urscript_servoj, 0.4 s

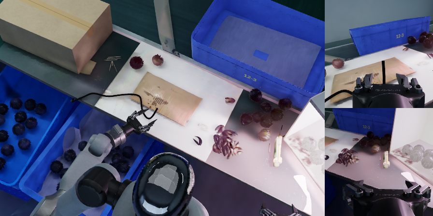R joints -121 72 72 136 20 -32 -37, 303 -346 169, 79 20 -58, 27 -96 3, 102. L joints 98 -61 -42 -104 -16 1 23, 472 280 87, 88 -38 -28, -43 -89 -16, 60. Camera -248 -109 1720, 42 20 -89, 42 -91 0
servoj([-2.1148, 1.2482, 1.2556, 2.3663, 0.3507, -0.5607, -0.6419]) # right
rq_move(0) # right
servoj([1.7038, -1.0582, -0.7262, -1.8223, -0.2786, 0.0165, 0.4067]) # left
rq_move(105) # left

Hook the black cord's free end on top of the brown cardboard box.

servoj([1.6559, -1.0544, -0.6900, -1.7489, -0.2546, -0.0221, 0.4144]) # left
rq_move(127) # left
